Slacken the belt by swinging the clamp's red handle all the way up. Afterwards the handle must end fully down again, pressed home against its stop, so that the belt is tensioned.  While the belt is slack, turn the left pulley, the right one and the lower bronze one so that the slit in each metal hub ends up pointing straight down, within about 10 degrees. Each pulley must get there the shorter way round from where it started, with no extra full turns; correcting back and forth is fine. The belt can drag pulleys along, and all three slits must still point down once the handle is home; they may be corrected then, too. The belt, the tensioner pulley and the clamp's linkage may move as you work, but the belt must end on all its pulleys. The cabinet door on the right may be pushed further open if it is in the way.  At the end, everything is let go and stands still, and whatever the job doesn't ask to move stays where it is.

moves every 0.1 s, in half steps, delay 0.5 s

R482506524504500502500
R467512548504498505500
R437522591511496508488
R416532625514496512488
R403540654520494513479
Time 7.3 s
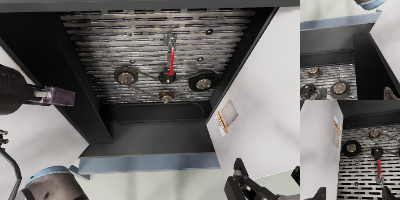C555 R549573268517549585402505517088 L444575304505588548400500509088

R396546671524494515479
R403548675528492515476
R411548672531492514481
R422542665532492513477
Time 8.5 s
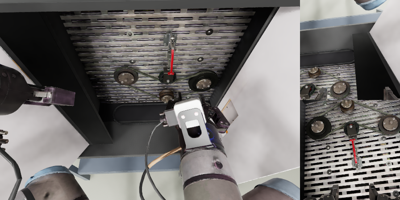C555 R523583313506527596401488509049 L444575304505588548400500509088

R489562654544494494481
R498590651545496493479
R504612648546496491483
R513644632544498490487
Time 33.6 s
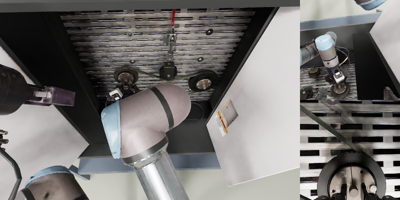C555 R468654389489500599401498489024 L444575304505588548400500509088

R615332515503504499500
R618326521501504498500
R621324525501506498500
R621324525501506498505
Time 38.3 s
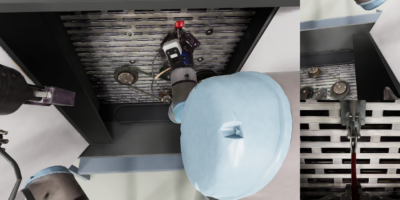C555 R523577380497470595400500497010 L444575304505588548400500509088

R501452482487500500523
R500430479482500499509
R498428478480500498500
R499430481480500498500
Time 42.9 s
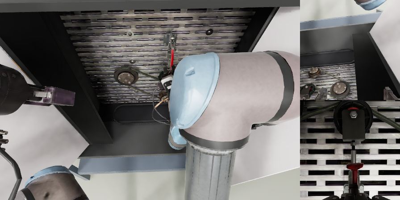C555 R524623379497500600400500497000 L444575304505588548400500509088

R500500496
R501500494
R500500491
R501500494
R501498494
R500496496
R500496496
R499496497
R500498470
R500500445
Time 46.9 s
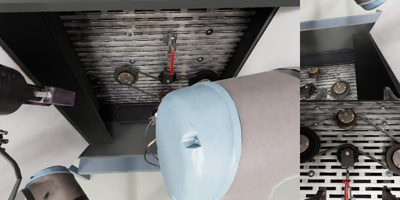C555 R519632341500524597400501500087 L444575304505588548400500509088

done
